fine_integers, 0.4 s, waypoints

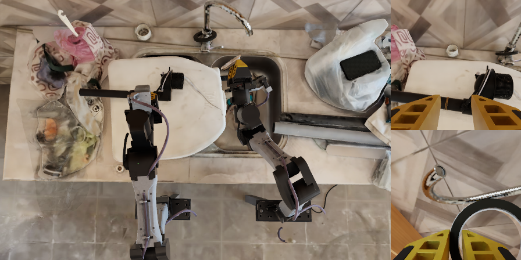R 487 -24 274, 98 12 18, 13 34 -93, 9. L 365 269 315, 87 9 -49, 10 -99 -1, 28. Camera 113 107 1343, 14 0 -99, 2 -100 0
48653,-2368,27358,-9131,11281,-9301,927,36474,26866,31457,-26574,-1296,-15610,2772

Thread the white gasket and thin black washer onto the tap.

49072,-4529,26419,-8815,11322,-10113,0,36490,26813,31564,-26569,-1295,-15619,2848
